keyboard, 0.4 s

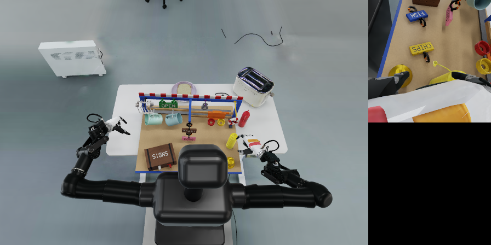R 322 1105 498, -69 70 16, -7 -29 96, 64, tips -46 105 190, -50 193 197, -51 123 149, -71 125 142, -93 128 136. L -325 1030 563, 73 68 2, -36 37 86, 90, tips -1 110 174, -4 222 177, 17 140 131, 32 150 122, 53 158 115. Camera 1299, 0 86 51, 100 0 0

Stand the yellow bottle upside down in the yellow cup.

R> d18 f23 w4 k2 e8 j14 z7 L> z3
